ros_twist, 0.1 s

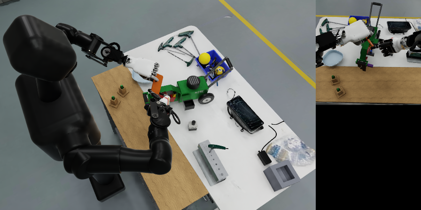R 402 18 253, 8 99 -14, 70 -16 -70, 65, tips -41 113 188, -40 193 201, -47 126 145, -65 132 133, -87 137 128. L 422 48 290, 29 -47 -83, 39 -74 55, 4, tips 36 116 195, 39 157 206, 41 119 149, 61 124 139, 84 127 136. Camera 92 -569 1270, 24 44 -86, 87 -49 0

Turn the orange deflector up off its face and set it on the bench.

right_twist: {linear: {x: -0.014, y: -0.081, z: 0.017}, angular: {x: 0.01, y: 0.00, z: 0.03}}
right_gripper: {position: 0.071}
right_thumb: {thumb_x: 0.000, thumb_y: 0.000, thumb_z: 0.000}
right_index: {index_x: 0.000, index_y: 0.000, index_z: 0.000}
right_middle: {middle_x: 0.000, middle_y: 0.000, middle_z: 0.000}
right_ring: {ring_x: 0.000, ring_y: 0.000, ring_z: 0.000}
right_little: {little_x: 0.000, little_y: 0.000, little_z: 0.000}
left_twist: {linear: {x: 0.000, y: 0.000, z: 0.000}, angular: {x: 0.00, y: 0.00, z: 0.00}}
left_gripper: {position: 0.000}
left_thumb: {thumb_x: 0.000, thumb_y: 0.000, thumb_z: 0.000}
left_index: {index_x: 0.000, index_y: 0.000, index_z: 0.000}
left_middle: {middle_x: 0.000, middle_y: 0.000, middle_z: 0.000}
left_ring: {ring_x: 0.000, ring_y: 0.000, ring_z: 0.000}
left_little: {little_x: 0.000, little_y: 0.000, little_z: 0.000}
